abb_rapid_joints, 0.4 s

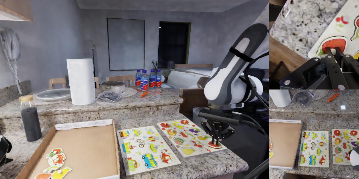R joints -10 -8 -16 -164 -9 155 49, 319 -150 28, -2 -2 -100, 91 41 -3, 12. Camera 10 421 413, 87 -43 -25, -44 -90 0
MoveAbsJ [-10.2,-8.0,-15.7,-163.7,-9.2,154.6,49.4], vmax, fine, tool0;
g_MoveTo 11.9;

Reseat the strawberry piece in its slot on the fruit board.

MoveAbsJ [-10.2,-6.4,-15.8,-163.8,-8.8,156.4,49.4], vmax, fine, tool0;
g_MoveTo 0.1;
